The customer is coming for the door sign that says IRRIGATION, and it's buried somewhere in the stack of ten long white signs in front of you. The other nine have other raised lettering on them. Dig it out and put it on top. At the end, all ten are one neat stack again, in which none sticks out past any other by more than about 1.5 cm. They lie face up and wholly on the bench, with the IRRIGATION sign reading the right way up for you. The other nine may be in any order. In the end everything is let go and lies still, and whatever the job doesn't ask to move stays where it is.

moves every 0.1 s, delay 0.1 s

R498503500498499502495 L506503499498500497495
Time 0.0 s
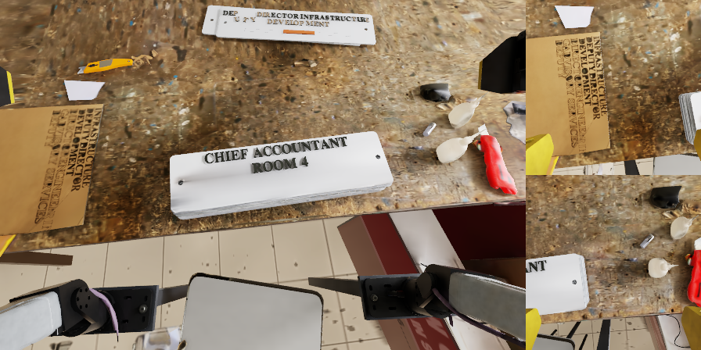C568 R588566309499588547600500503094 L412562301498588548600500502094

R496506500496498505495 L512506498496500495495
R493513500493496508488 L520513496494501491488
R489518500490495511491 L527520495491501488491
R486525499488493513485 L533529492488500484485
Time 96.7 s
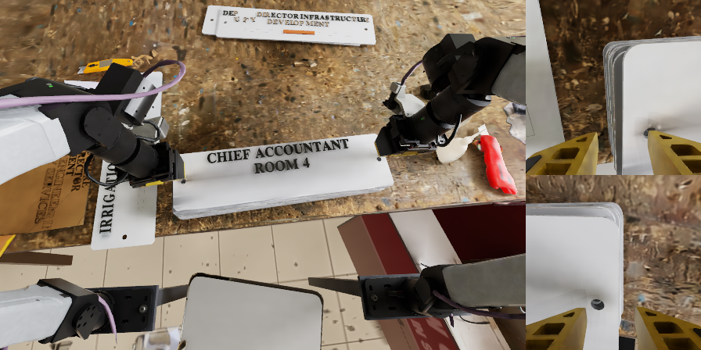C568 R571620309482598498597518513032 L454620297518598504597482515033

R508480493 L475495522499504505500
R510480490 L473500521498505506500
R511478489 L471503522498505507500
R512477489 L471503523498504507500
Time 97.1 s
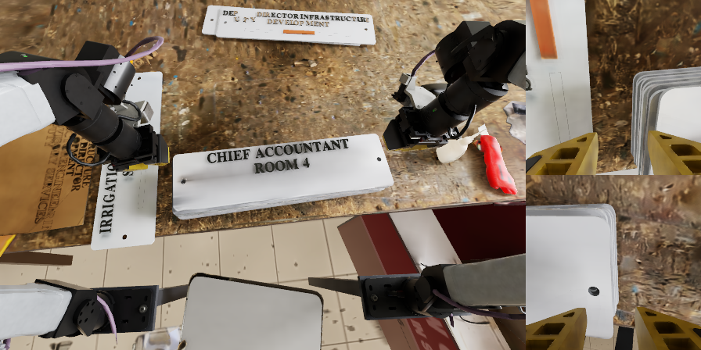C568 R573616309482598497598519512032 L446619304514599503598486515033

R513476490 L469506525499504507500
R514477488 L469508525499505507500
R514479488 L471508524499505507500
R513481488 L474510522499505506500
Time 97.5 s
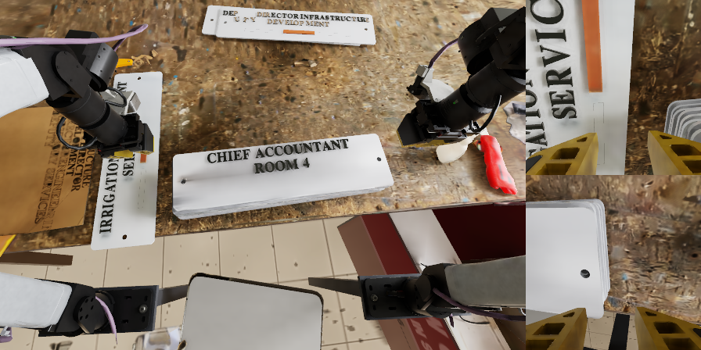C568 R578610309481598498598519511032 L436621311508600501599492514033

R511483488 L479509519499505506500
R509485489 L482509517499504505500
R508486490 L485508516500503504500
R505488491 L488506513500502503500
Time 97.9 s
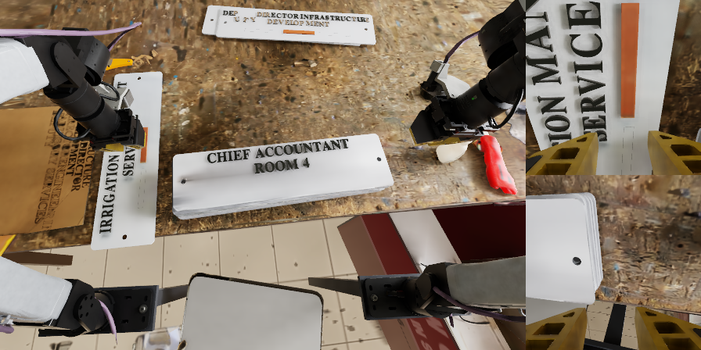C568 R581607308481598497598519511032 L429624316503600499599497512033

R505489491 L491505512501502503500
R504490491 L493505513501502502500
R505490492 L494506513502502502500
R504489492 L493507514
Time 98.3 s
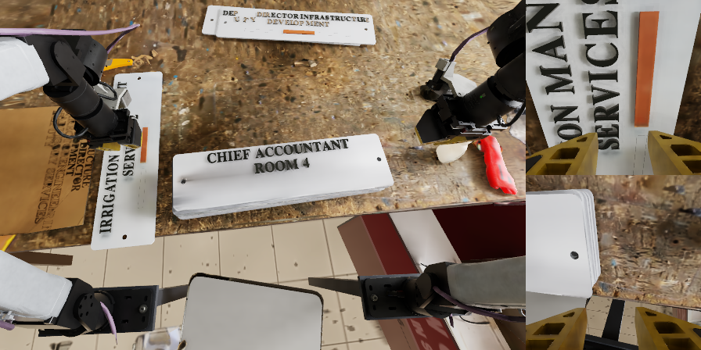C568 R583605307481598497597519512032 L427626317501600498599499511033

R504490492 L493507513
R504490492 L494507513
R503491493 L496505511
R502492493 L497503510
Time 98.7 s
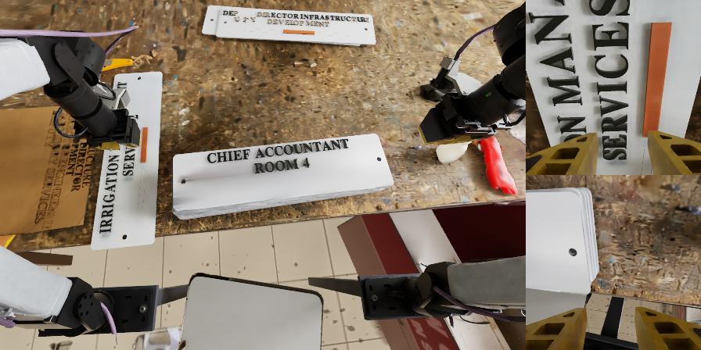C568 R584604307481598497597520512032 L425628318501600498599499511033

R501493493 L498501510
R501494493 L498501509
R501494493 L499501509
R501495494 L499501509
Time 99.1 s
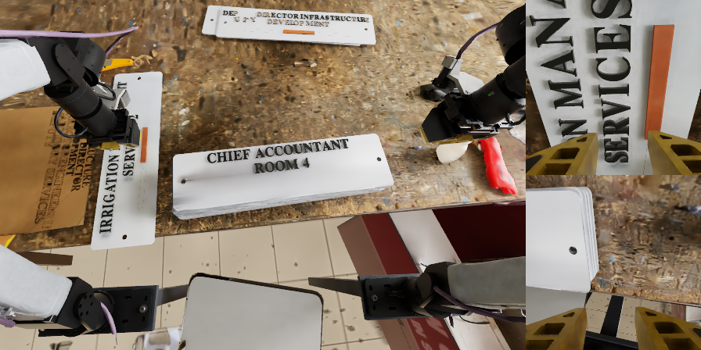C568 R584603306481598497597520512032 L425628319501600498599499510033

R501497496 L499501508
R501500498 L499500505
L500500502
hold
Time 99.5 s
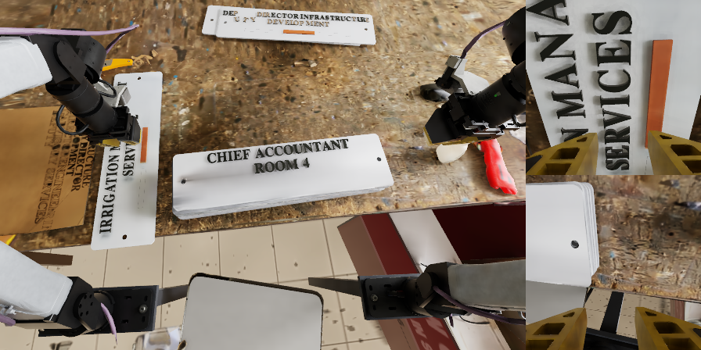C568 R584602305481598497597519513032 L424628321500600500600500510033

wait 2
L499505501
L497510502
L497514502
L497515500
L498512498
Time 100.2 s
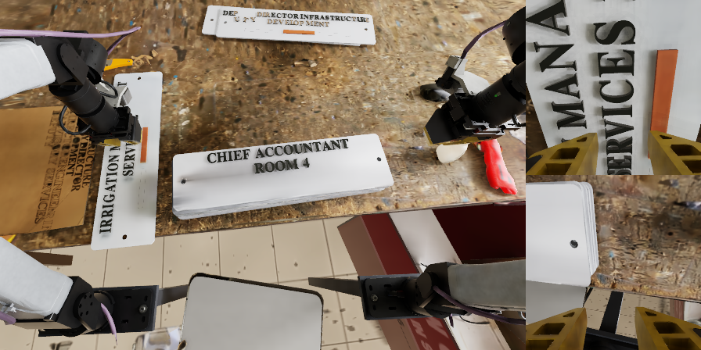C568 R584602305481598497597519513032 L424630322500600500600500510033

L499512496
L500513494
L500513494
L500513493
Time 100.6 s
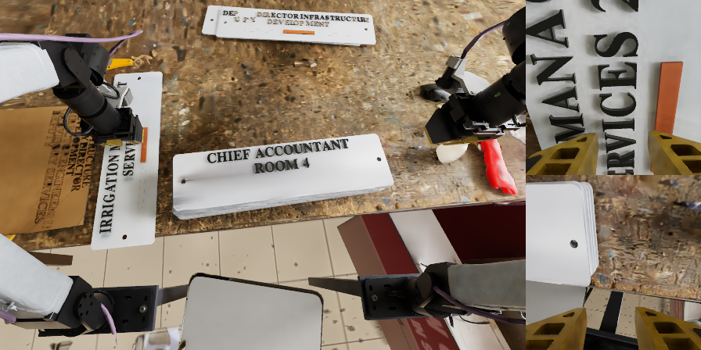C568 R584602305481598497597519513032 L424632323500600501600500510033

L499512494
L500511493
L500509493
L500508493
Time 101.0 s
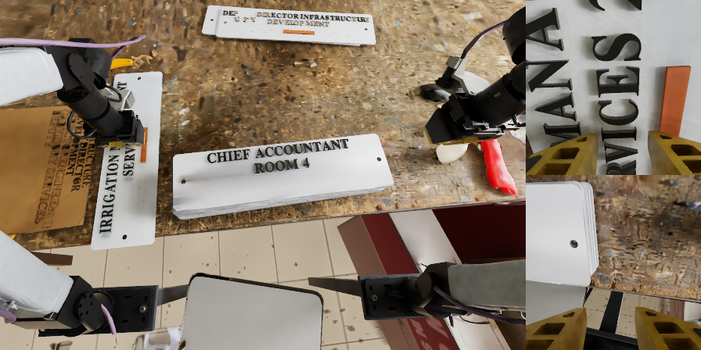C568 R584602305481598497597519513032 L424635323500600502600500510033

L500506493
L500506492
L500506492497500500500
L500506492497500500500
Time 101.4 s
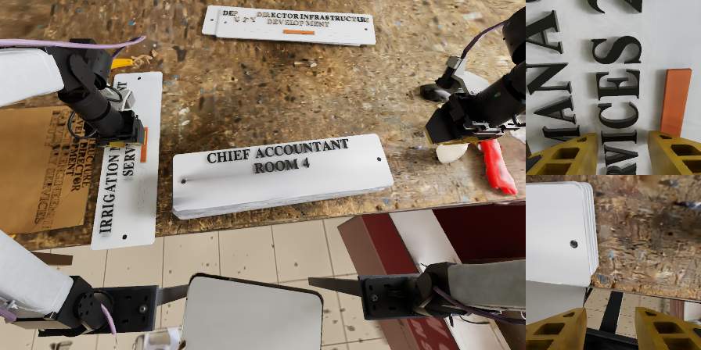C568 R584602305481598497597519513032 L424635323500600502600500510033

L500505493
L500505493
L500505493
L500505493
L500505493
L500505493
L500505493
L500505493
L500505493
L500505493
L500503493497500500487
L500502493497500500487
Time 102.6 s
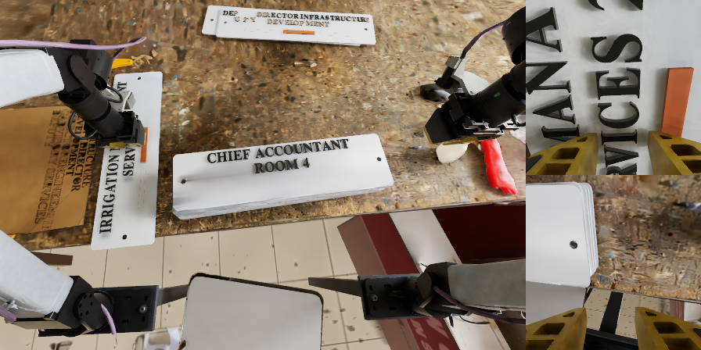C568 R584602305481598497597519513032 L423635323499600502600501510030

L501502493497500500482
L501502493497500500487
L501502494497500500488
L501502494497500500488
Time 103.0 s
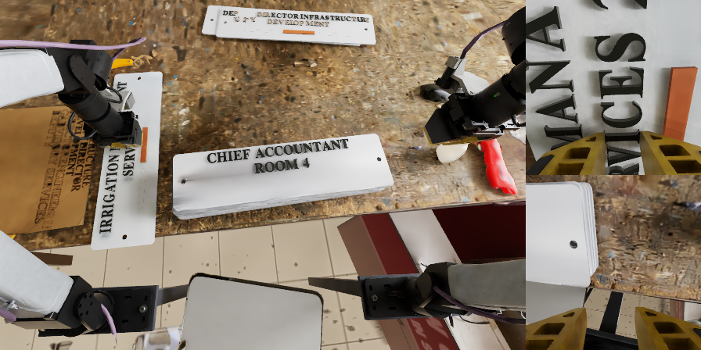C568 R584602305481598497597519513032 L423635323499600502600501510022

L501502493
L501502494
L501502494
L501500494
L501498494
L500494494
L500490494
L500490494
L500487494
L500484495
L501481498
L501479500
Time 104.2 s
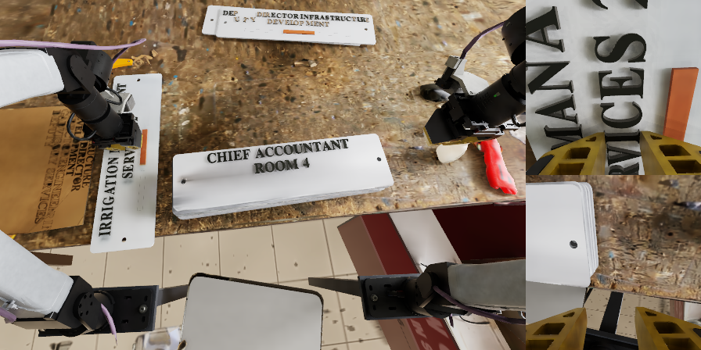C568 R584602305481598497597519513032 L423635321499600499600501510022

L500477501
L500479503
L500481505503500500490
L500482506504500500490
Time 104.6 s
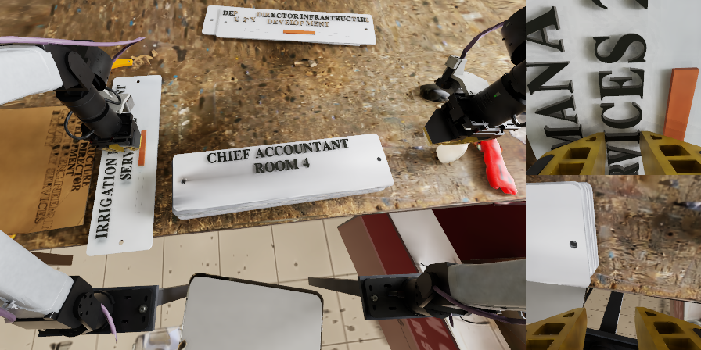C568 R584602305481598497597519513032 L423634320499600496600501509022

L500482506504500500490
L500482506504500500490
L501482506504500500490
L500483506504500500490
L500485508505500500490
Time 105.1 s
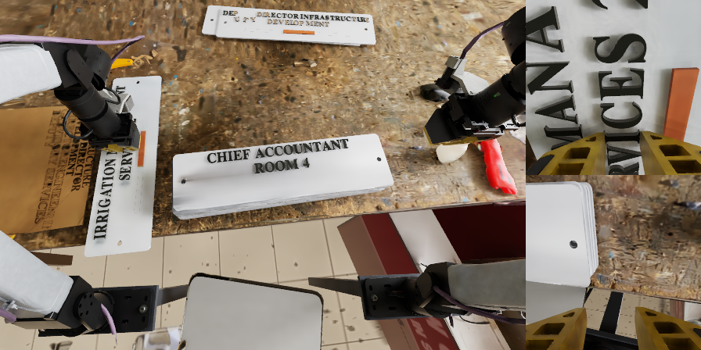C568 R584602305481598497597519513032 L423633319499600494600501509022

L500488511506500500490
L500492511506500500490
L500497508504500500490
L500500506
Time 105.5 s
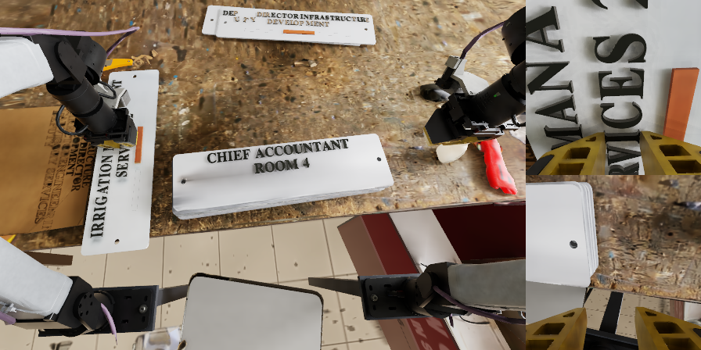C568 R584602305481598497597519513032 L423629320499600497600501510022

L500502505
L500502505
L500501503
L500501502
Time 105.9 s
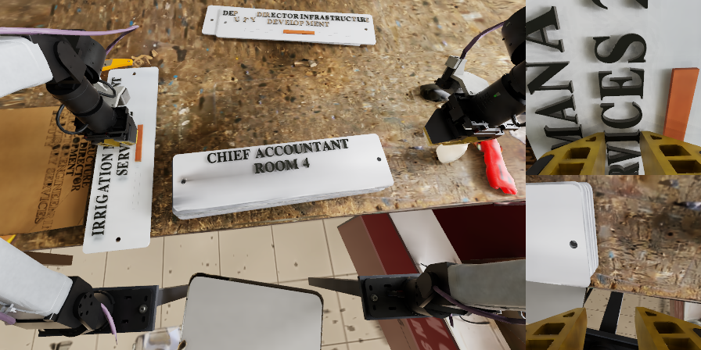C568 R584602305481598497597519513032 L423629321499600499600501510022

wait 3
L500494500
L500486500
L502473498
L504462495499501499490
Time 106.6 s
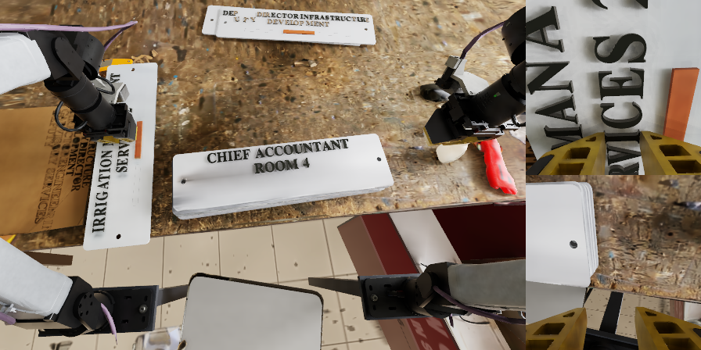C568 R584602305481598497597519513032 L423627323499600501600501510022

L517462489498508499490
L529466485497514500490
L532477483496515500490
L536489481495518500490
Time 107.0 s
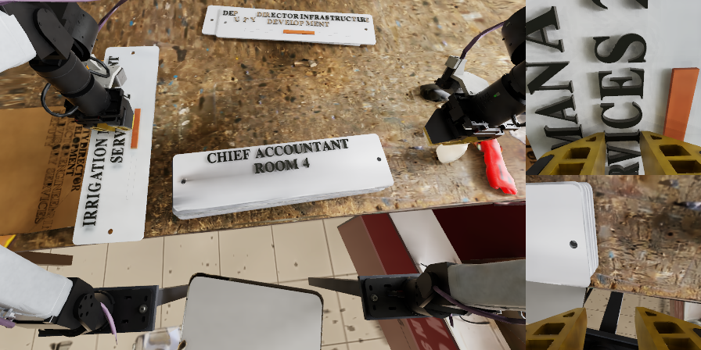C568 R584602305481598497597519513032 L428616323499600503600501502022

L536495481496519500490
L528497484497515500490
L531497485498517500490
L534498484498518500490
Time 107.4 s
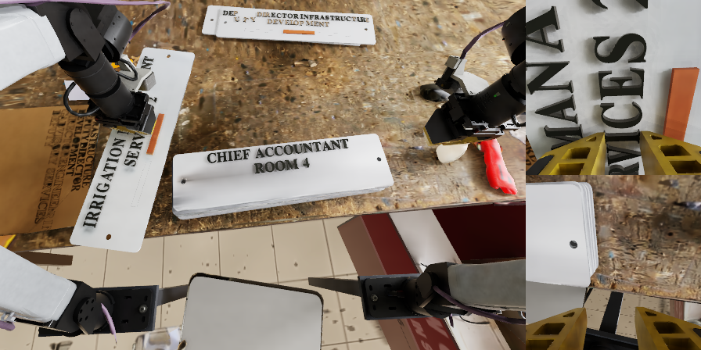C568 R584602305481598497597519513032 L440615320499600501599501484022

L528500485497515500490
L532500484497517500490
L533500484498518500490
L527499487498515500490
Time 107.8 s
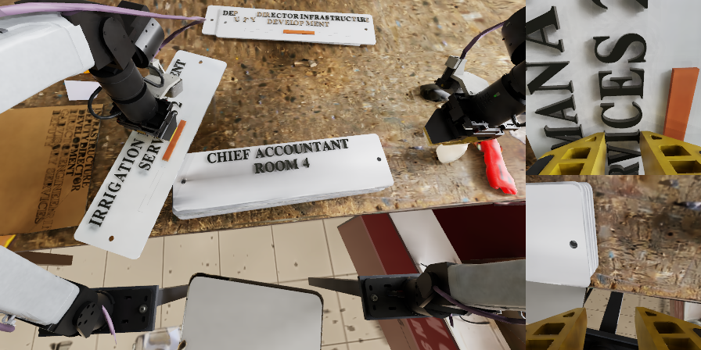C568 R584602305481598497597519513032 L451614318499600501594501467022

L531499487498517500490
L534499488498519500490
L528500490498516500490
L532503489497517501490
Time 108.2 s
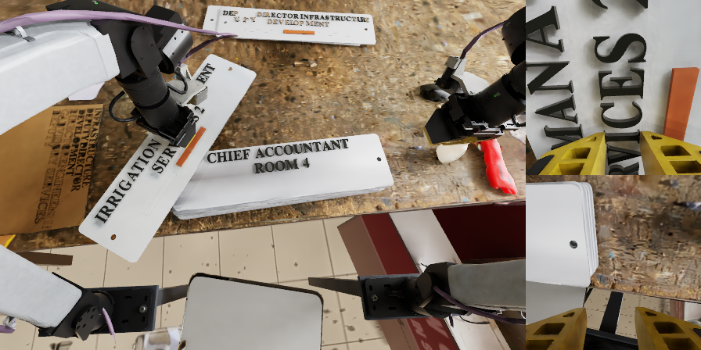C568 R584602305481598497597519513032 L462613315500600503587501451022

L534507488496519502490
L528508490495516502490
L531509488496517502490
L533508487496518502490
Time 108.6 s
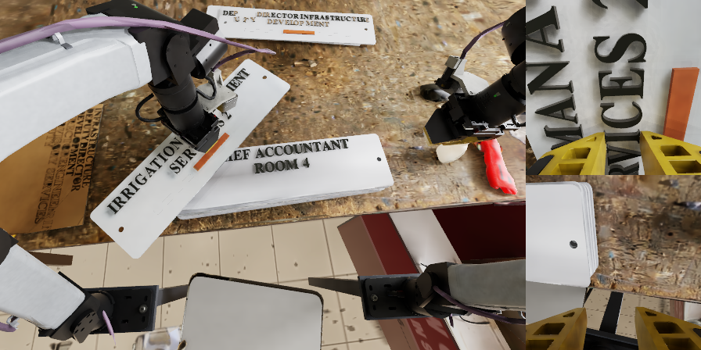C568 R584602305481598497597519513032 L474612312501600504577502436022

L526507489496515502490
L531508489496517502490
L533508488496519502490
L527508490496516503490
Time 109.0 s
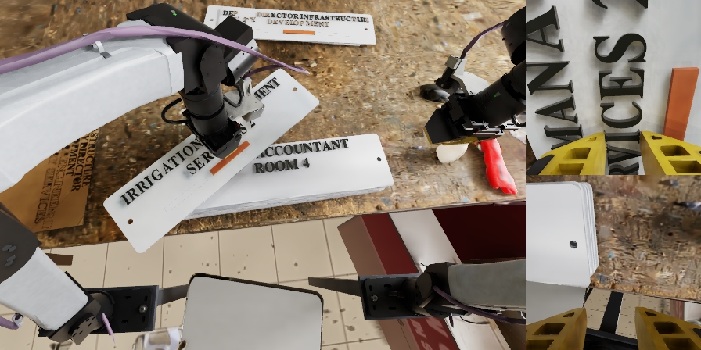C568 R584602305481598497597519513032 L484612310502600504565502424022

L530509488496518503490
L532508487496519503490
L525509489496516503490
L529509487496518503490
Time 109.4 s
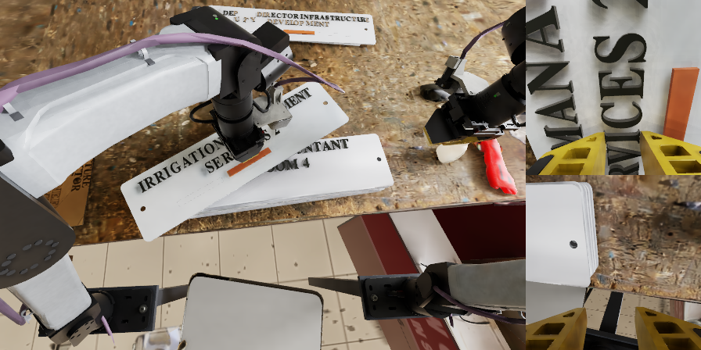C568 R584602305481598497597519513032 L496612308502600504550502414022

L528509487496518504490
L525509489496516504490
L523510489496516504490
L518511488496514504490
